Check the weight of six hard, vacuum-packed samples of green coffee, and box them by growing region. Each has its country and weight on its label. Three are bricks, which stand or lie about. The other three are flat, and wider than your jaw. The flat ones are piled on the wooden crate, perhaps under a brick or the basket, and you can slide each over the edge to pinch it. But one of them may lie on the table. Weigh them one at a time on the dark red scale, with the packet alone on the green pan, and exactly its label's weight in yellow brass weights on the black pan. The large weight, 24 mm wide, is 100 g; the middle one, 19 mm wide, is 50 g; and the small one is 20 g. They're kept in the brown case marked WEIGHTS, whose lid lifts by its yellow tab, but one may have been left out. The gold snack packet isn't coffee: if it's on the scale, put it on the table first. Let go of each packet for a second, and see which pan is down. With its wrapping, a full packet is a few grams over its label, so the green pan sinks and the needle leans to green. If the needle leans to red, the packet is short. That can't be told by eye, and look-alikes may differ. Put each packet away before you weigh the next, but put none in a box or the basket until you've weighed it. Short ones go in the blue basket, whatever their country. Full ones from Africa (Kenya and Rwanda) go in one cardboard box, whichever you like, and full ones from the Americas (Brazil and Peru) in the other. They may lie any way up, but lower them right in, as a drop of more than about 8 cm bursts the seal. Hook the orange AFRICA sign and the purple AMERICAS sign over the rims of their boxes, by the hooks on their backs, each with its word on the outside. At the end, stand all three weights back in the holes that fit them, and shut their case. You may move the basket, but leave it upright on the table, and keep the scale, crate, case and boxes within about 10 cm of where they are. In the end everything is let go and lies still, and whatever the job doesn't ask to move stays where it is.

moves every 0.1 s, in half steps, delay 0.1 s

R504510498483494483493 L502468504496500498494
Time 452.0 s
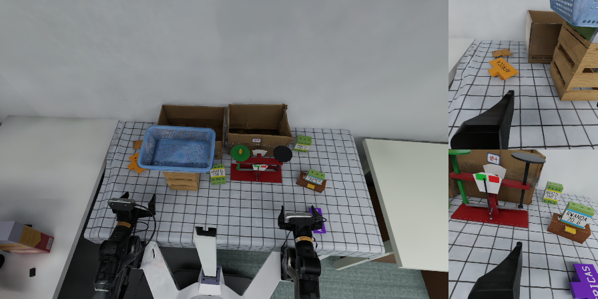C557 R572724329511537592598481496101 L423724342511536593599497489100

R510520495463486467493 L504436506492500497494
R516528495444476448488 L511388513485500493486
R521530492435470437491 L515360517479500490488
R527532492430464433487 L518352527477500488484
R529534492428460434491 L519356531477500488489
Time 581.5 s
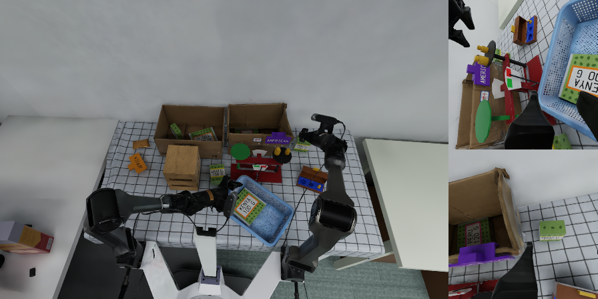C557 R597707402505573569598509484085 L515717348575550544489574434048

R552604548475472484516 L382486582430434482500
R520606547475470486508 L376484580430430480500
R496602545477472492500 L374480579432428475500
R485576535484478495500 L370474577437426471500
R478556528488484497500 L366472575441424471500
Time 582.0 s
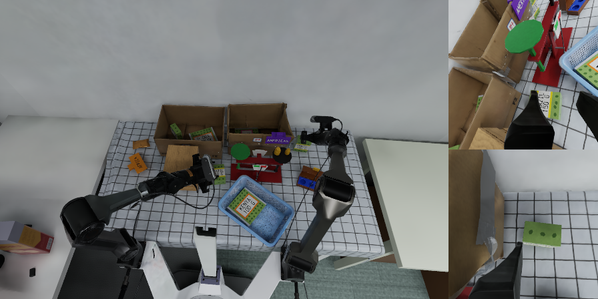C557 R602728413499581558600501500100 L490711367559560554539537416048

R485530513492490497500 L363476567445422468500
R492512503496494498500 L365480561445422466500
R498504496 L368492553447422464500
R502502494 L371500545449424462500
R502502494 L380510534448424458500
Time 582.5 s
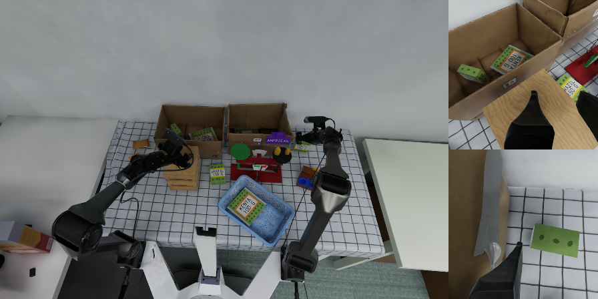C557 R600731415498583556600500504100 L461706382542568560584496446048

R502502494 L388518525448426456500
R502502496 L399530516448426454505
R502502496 L407542514446428454505
R504500498 L414550507444428452500
L420554505444430450500
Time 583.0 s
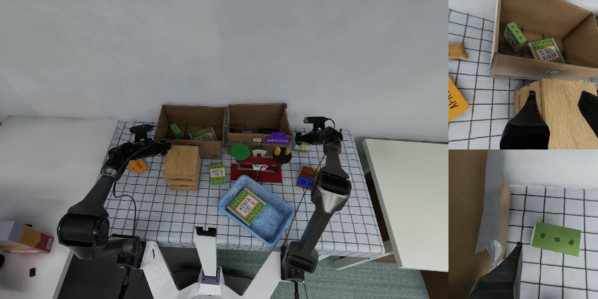C557 R599731415497583555600500505100 L438709387532575558591459503053

L426558500444430448500
L430560498445430446500
L435560495445430446500
L437560493447430444500
L439562491447432444500
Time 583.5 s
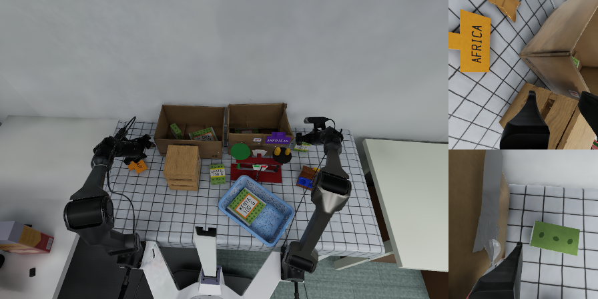C557 R600731415497583555600500505100 L422719388533582547556443560053

L439562491447432444500
L441562489447432442500
L439560489449432442500
L437560487449432440500
L435562487451432440500
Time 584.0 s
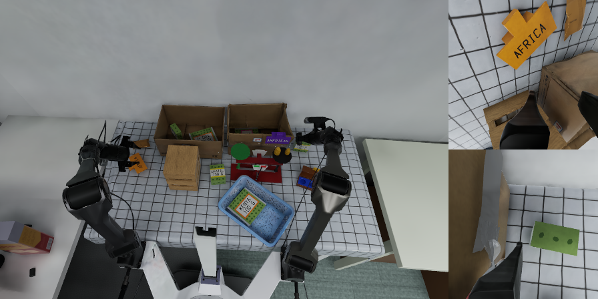C557 R600731415497583555600500505100 L407731387541582540496458591053

L433562485453434440500
L432560483455436441500
L445550484464448449500
L459538485470460458500
L483522487482478471500
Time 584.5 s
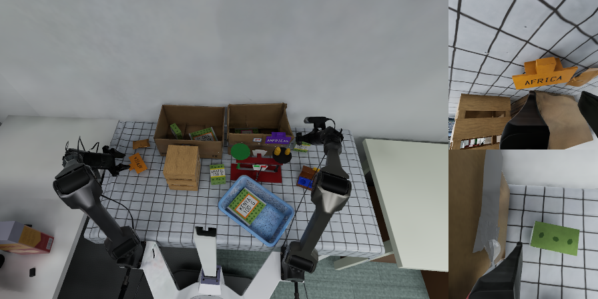C557 R600731415497583555600500505100 L393742385550577540448490585053

L499512490488492481500
L509506491495500488500
L511504491495502490500
L511504491495502490500
L511504491495502490500
